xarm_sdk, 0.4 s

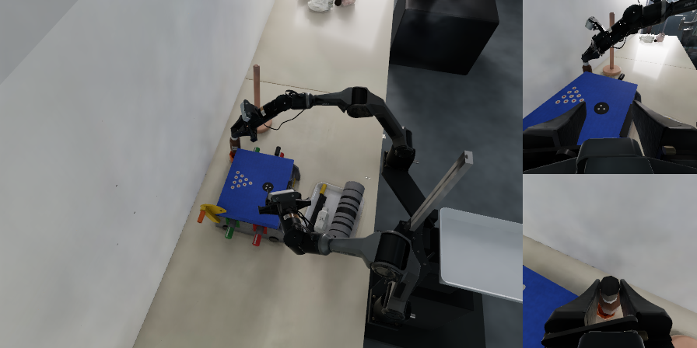R 628 -180 175, 75 34 -57, 42 -91 1, 25. L 403 59 223, 41 -85 -34, -90 -43 0, 62. Camera 316 639 1234, 13 -52 -84, -97 -25 0
right.set_servo_cartesian([627.6, -180.4, 174.9, 179.0, -55.5, 25.7])
right.set_gripper_position(216)
left.set_servo_cartesian([402.6, 59.3, 222.8, -179.4, -70.2, -65.1])
left.set_gripper_position(531)

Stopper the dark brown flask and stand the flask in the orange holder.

right.set_servo_cartesian([627.7, -175.0, 162.7, 181.3, -54.7, 23.4])
right.set_gripper_position(0)
left.set_servo_cartesian([402.7, 59.3, 222.7, -179.5, -70.2, -65.1])
left.set_gripper_position(529)
